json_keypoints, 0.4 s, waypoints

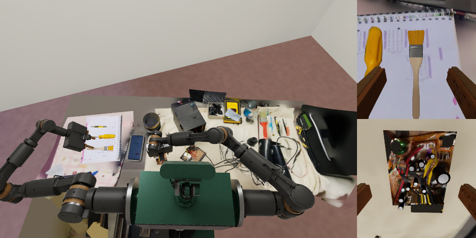R 314 125 40, 0 -1 -100, -28 96 -1, 72. L 351 515 111, 4 -57 -82, -100 -6 -1, 48. Camera -130 32 1237, 50 -1 -87, 2 -100 2
{"right": {"points": [314.3, 126.5, 160.3, 327.0, 80.6, 41.0, 301.6, 169.0, 39.7]}, "left": {"points": [345.7, 583.8, 209.5, 317.0, 512.7, 111.2, 384.7, 516.9, 111.7]}}

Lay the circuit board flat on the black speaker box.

{"right": {"points": [307.0, 127.7, 134.1, 319.1, 82.5, 14.5, 293.9, 170.3, 13.6]}, "left": {"points": [343.8, 584.8, 204.9, 315.2, 513.4, 106.8, 382.9, 517.7, 107.3]}}
